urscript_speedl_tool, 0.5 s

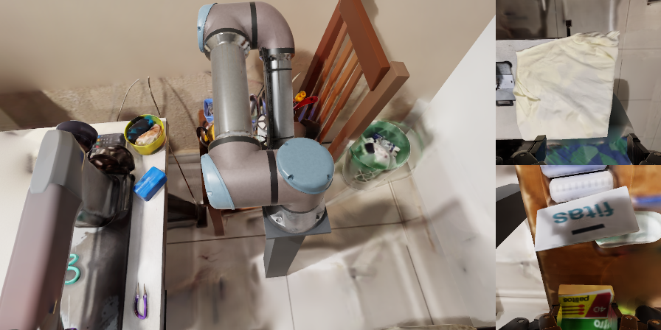R 101 1031 543, 54 84 6, -12 0 99, 53. L -200 351 -346, -46 89 -6, 8 -3 -100, 87. Camera 765, -1 87 49, 100 1 0

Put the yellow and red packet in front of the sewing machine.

speedl(in_tool([-0.026, 0.006, -0.047, 0.00, 0.00, 0.00]), a=5) # right
rq_move(99) # right
speedl(in_tool([0.000, 0.000, 0.000, 0.00, 0.00, 0.00]), a=5) # left
rq_move(2) # left
